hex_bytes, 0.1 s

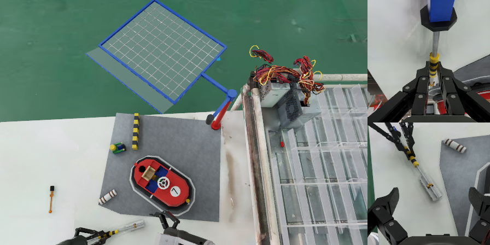R -100 834 -83, -80 56 20, 24 -1 97, 98. L -242 897 -105, 56 79 24, -28 -9 96, 12. Camera 918, 4 94 34, 100 -4 0

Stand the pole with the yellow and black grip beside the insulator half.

80080080080080080003F7F77FC80A800800800FFF
